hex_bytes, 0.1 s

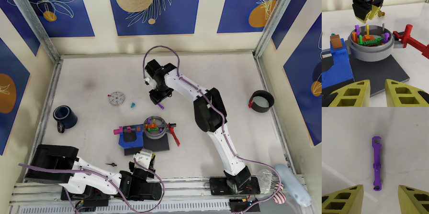R -16 920 589, -11 98 14, 76 0 65, 35. L -60 875 299, 26 29 92, 96 -1 -26, 15. Camera 977, -1 86 51, 100 1 0

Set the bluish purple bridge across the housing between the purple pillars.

7FE7F880A8008008009CD8048007FF8058047F2D48
